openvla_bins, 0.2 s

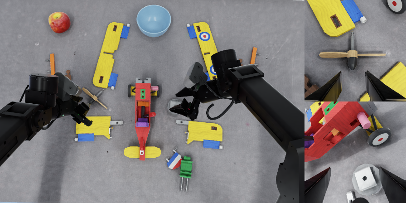R 75 0 740, -74 24 63, 36 -66 66, 66. L -212 4 755, 32 -12 94, 77 61 -19, 31. Camera 766, 0 -32 -95

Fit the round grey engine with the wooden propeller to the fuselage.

138 131 135 151 106 123 187 128 128 128 128 128 128 83
